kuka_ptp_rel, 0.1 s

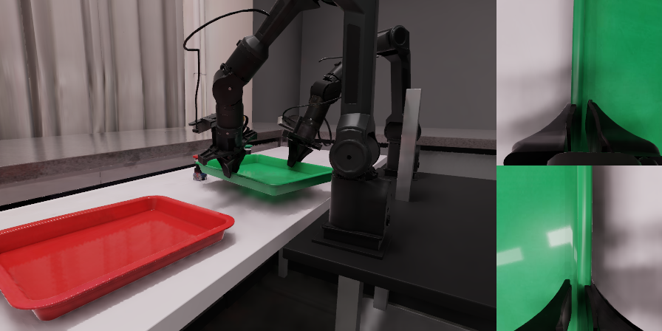R joints 53 102 -56 -15 29 86, 242 3 63, 31 22 -92, -27 -91 -31, 12. L joints 1 95 -44 -43 36 49, 307 220 70, 27 -36 -89, -28 -92 29, 10. Camera -120 795 224, 53 -82 -19, -84 -55 1

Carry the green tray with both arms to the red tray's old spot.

R: PTP_REL {A1 0.20, A2 0.44, A3 -0.66, A4 0.32, A5 0.43, A6 -0.14}
R: GRIP(0.0)
L: PTP_REL {A1 0.57, A2 0.12, A3 -0.20, A4 0.25, A5 0.22, A6 0.30}
L: GRIP(0.0)
